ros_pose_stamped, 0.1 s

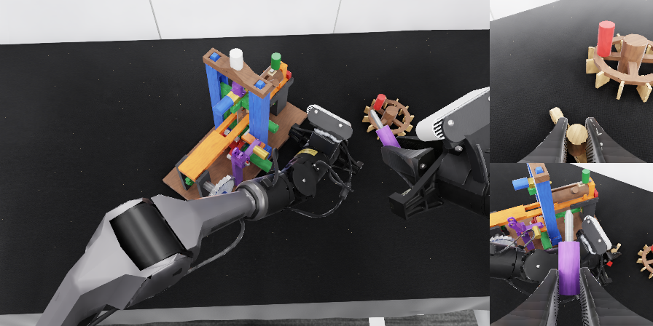R 224 -178 296, 68 41 -61, 51 -86 -2, 14. L 418 -186 24, 71 -53 -46, -61 -79 -3, 13. Camera 2 -3 704, 47 0 -88, -4 -100 -2
right_pose: {position: {x: 0.2240, y: -0.1778, z: 0.2960}, orientation: {x: -0.868, y: -0.231, z: -0.422, w: 0.124}}
right_gripper: {position: 0.0141}
left_pose: {position: {x: 0.4176, y: -0.1857, z: 0.0244}, orientation: {x: 0.804, y: -0.285, z: 0.498, w: 0.156}}
left_gripper: {position: 0.0129}

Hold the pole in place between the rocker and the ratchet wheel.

right_pose: {position: {x: 0.2242, y: -0.1777, z: 0.2959}, orientation: {x: -0.868, y: -0.231, z: -0.422, w: 0.124}}
right_gripper: {position: 0.0000}
left_pose: {position: {x: 0.4163, y: -0.1858, z: 0.0417}, orientation: {x: 0.804, y: -0.286, z: 0.498, w: 0.156}}
left_gripper: {position: 0.0000}
